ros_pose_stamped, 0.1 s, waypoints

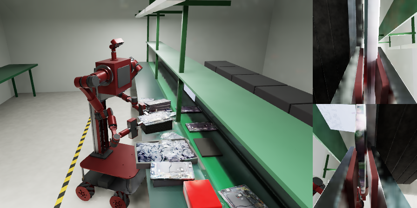R 306 -132 91, 31 95 5, 3 4 -100, 8. L 296 38 97, 76 -65 0, -4 -4 100, 8. Camera 1030 -1740 911, -32 88 -34, 94 34 0
right_pose: {position: {x: 0.3062, y: -0.1322, z: 0.0908}, orientation: {x: -0.682, y: 0.102, z: -0.121, w: 0.714}}
right_gripper: {position: 0.0079}
left_pose: {position: {x: 0.2964, y: 0.0383, z: 0.0972}, orientation: {x: 0.648, y: 0.280, z: 0.315, w: 0.634}}
left_gripper: {position: 0.0080}

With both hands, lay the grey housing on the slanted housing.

right_pose: {position: {x: 0.3066, y: -0.1330, z: 0.0904}, orientation: {x: -0.686, y: 0.102, z: -0.120, w: 0.710}}
right_gripper: {position: 0.0000}
left_pose: {position: {x: 0.2965, y: 0.0383, z: 0.0961}, orientation: {x: 0.647, y: 0.282, z: 0.313, w: 0.636}}
left_gripper: {position: 0.0000}
